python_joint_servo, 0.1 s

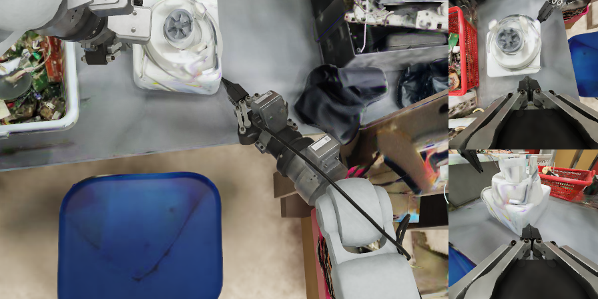R joints -62 65 20 83 11 -9 -28, 566 -161 35, 75 49 -44, 56 -83 4, 0. L joints 6 -70 30 -70 13 35 68, 592 -1 107, 17 -33 -93, -98 -1 -17, 0. Camera 293 1 849, 19 -19 -96, -2 -98 19
right.servo_j([-1.087, 1.133, 0.351, 1.447, 0.201, -0.159, -0.486])
right.gripper.move(0.000)
left.servo_j([0.103, -1.216, 0.516, -1.228, 0.219, 0.608, 1.188])
left.gripper.move(0.000)

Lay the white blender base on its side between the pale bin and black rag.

right.servo_j([-1.091, 1.121, 0.364, 1.456, 0.209, -0.163, -0.492])
left.servo_j([0.104, -1.212, 0.516, -1.233, 0.219, 0.612, 1.186])
